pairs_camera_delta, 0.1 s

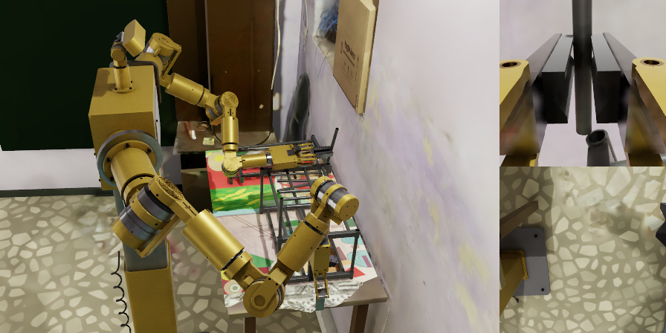R 181 357 1528, 2 81 58, 11 58 -81, 91. L 299 -57 2104, 98 -12 14, 18 78 -60, 10. Camera 1426, 0 -83 -56

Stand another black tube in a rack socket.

R: position x=+0 y=+0 z=+0 | L: position x=+0 y=+6 z=+0 rotation rx=-0.1 ry=-0.1 rz=+0.2 grip=-10
